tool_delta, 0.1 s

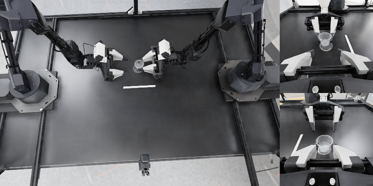R 5 748 409, -96 26 -4, -4 0 100, 33. L -68 740 402, 95 30 6, 7 -1 -100, 63. Camera 773, 0 94 34, 100 0 0

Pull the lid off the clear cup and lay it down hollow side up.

R503497503501501499497 L500500500500500500501
